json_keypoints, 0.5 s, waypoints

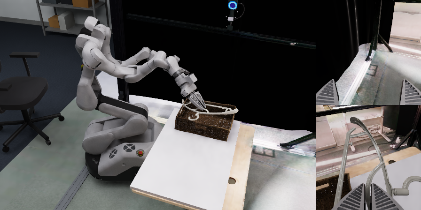R 552 -405 261, 60 -50 -62, -67 -74 -5, 10. L 520 224 127, 86 0 -52, 0 -100 0, 118. Base. Camera 303 -1860 1272, -1 83 -56, 100 1 0
{"right": {"points": [479.6, -344.8, 335.8, 562.1, -393.6, 262.0, 542.1, -415.8, 260.5]}, "left": {"points": [417.6, 224.4, 189.0, 520.3, 155.1, 127.0, 520.2, 293.5, 126.6]}, "base": [0.0, 0.0, 0.000]}

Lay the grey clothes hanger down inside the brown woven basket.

{"right": {"points": [558.2, -232.8, 321.1, 654.1, -257.0, 252.5, 646.4, -275.5, 251.2]}, "left": {"points": [417.8, 224.4, 189.2, 520.5, 155.1, 127.2, 520.3, 293.5, 126.7]}, "base": [-0.2, -0.1, 0.000]}
